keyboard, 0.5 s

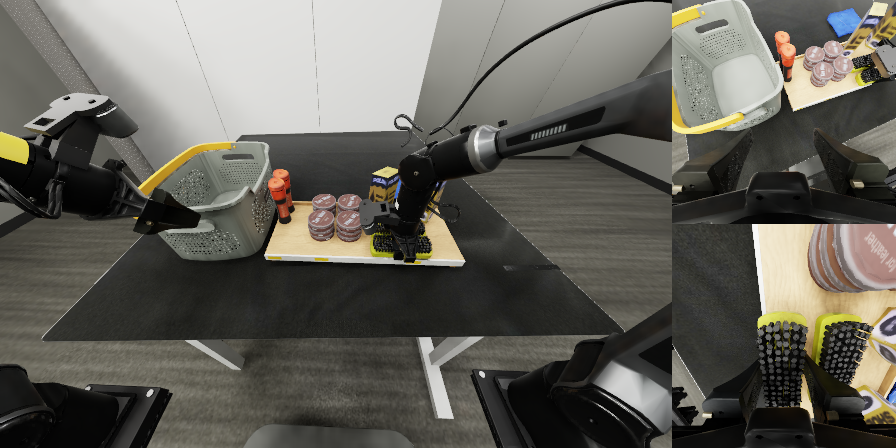R 145 377 318, 1 100 9, 5 -9 99, 49. L -256 188 233, 22 80 56, 93 0 -37, 83. Camera 439, -1 68 73, 100 1 0

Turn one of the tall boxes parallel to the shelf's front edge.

R> r13 w1 z11
